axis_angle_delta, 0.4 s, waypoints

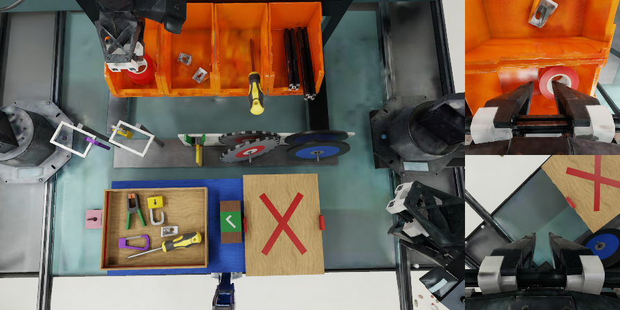R -209 -285 241, -20 17 -96, 66 76 0, 20. L 151 170 179, 1 -1 -100, -100 -1 -1, 26. Camera -147 -6 682, 16 -2 -99, -2 -100 2

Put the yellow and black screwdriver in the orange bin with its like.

right position: 0.0 0.0 0.0; rotation: 0.09 0.48 -0.87 0.1
left position: -2.1 -0.3 7.0; rotation: -0.09 -0.15 -0.98 9.2; gripper: 2.7
